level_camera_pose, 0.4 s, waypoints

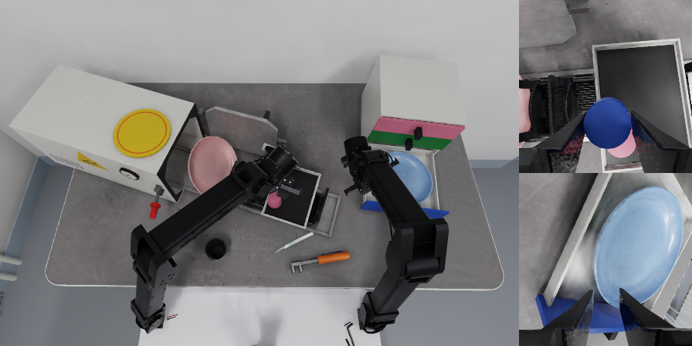R 357 881 377, 52 84 16, 78 -54 33, 23. L 40 807 352, 20 89 41, 91 -2 -41, 40. Camera 982, 0 91 42, 100 0 0
R589720344552584516578446533023 L510702338520589541591498459040

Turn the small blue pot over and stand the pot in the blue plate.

R583710338519590539588467534034 L516697336547585522586462466033
